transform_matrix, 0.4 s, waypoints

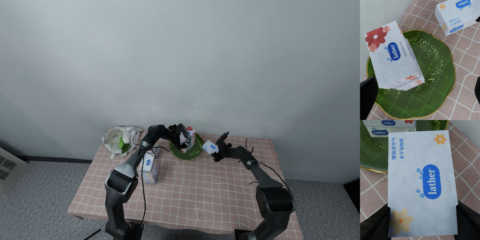R 427 -167 124, 45 39 -80, 74 -67 9, 55. L 437 46 228, 35 -52 -78, -89 -45 -11, 99. Camera -43 29 962, 65 4 -76, 7 -100 1
right matrix: 0.502 0.737 0.452 0.427 0.635 -0.669 0.387 -0.167 0.588 0.093 -0.804 0.124; gripper: 0.055
left matrix: 0.292 -0.889 0.353 0.437 -0.729 -0.446 -0.520 0.046 0.620 -0.106 -0.778 0.228; gripper: 0.099

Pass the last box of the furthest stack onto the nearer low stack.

right matrix: 0.230 0.904 0.359 0.381 0.781 -0.392 0.487 -0.104 0.581 0.168 -0.796 0.169; gripper: 0.015
left matrix: 0.051 -0.965 0.256 0.388 -0.799 -0.193 -0.570 0.043 0.600 -0.175 -0.781 0.242
